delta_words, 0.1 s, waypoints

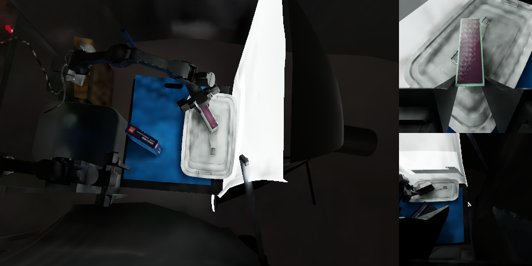R -259 1130 55, 76 64 -11, -14 0 -99, 86. L 16 1366 391, 33 81 -49, -86 4 -50, 39. Camera 1408, 0 98 20, 100 0 0

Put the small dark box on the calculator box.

R up 1 tipaway 0 L left 1 tipleft 1 close 19
